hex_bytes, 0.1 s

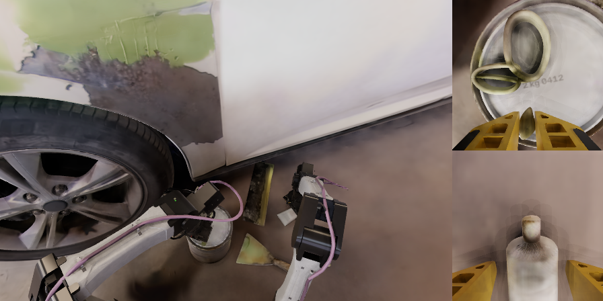R 312 853 420, 17 98 7, 45 -1 -89, 62. L -65 696 277, 8 97 25, 94 1 -33, 13. Camera 872, 2 76 65, 100 -3 0

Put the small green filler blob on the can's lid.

8008008008008008005A8800800800800800800E8A
